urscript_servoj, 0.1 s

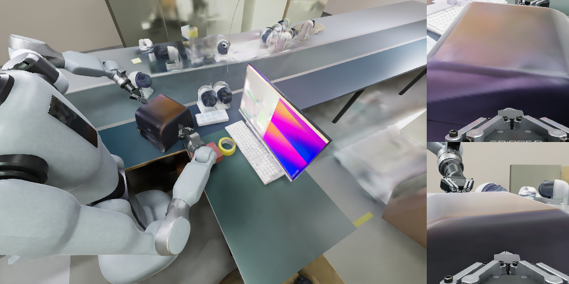R joints -34 79 -31 67 26 7 -51, 380 254 147, -14 98 -14, 99 14 0, 0. L joints 143 -24 -73 -77 -54 -24 71, 257 487 147, 44 -72 -54, -83 -55 6, 0. Camera 288 -413 833, 25 55 -80, 91 -42 0
servoj([-0.5956, 1.3830, -0.5473, 1.1766, 0.4603, 0.1258, -0.8856]) # right
rq_move(255) # right
servoj([2.5038, -0.4158, -1.2769, -1.3456, -0.9422, -0.4222, 1.2392]) # left
rq_move(255) # left

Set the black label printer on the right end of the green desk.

servoj([-0.5915, 1.4010, -0.5477, 1.2115, 0.4756, 0.1319, -0.9247]) # right
servoj([2.4850, -0.4208, -1.3130, -1.3906, -0.9696, -0.4220, 1.2786]) # left
